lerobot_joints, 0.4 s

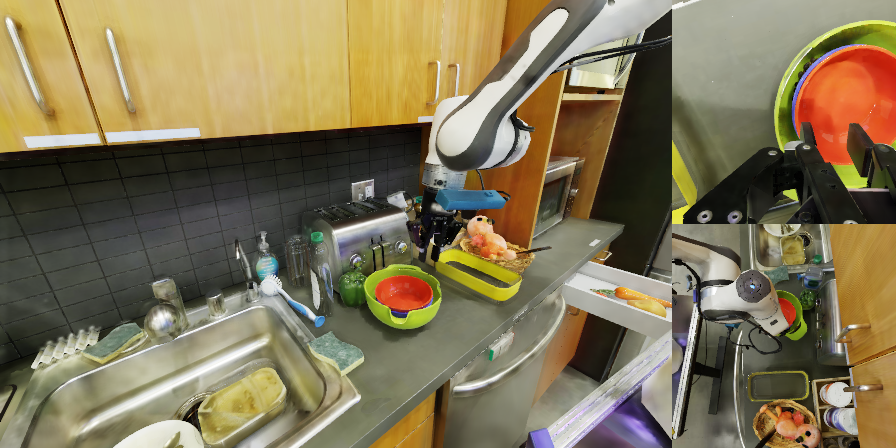R joints 8 -7 10 -151 12 148 18, 415 147 321, 4 12 -99, 19 98 12, 30. Camera -16 584 630, 85 -39 -35, -44 -90 -6
{"j1.pos": 8.2, "j2.pos": -6.7, "j3.pos": 9.7, "j4.pos": -151.0, "j5.pos": 12.3, "j6.pos": 148.1, "j7.pos": 18.0, "grip.pos": 34}

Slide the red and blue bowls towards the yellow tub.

{"j1.pos": 11.2, "j2.pos": -0.5, "j3.pos": 13.3, "j4.pos": -143.7, "j5.pos": 10.6, "j6.pos": 146.5, "j7.pos": 23.7, "grip.pos": 35}
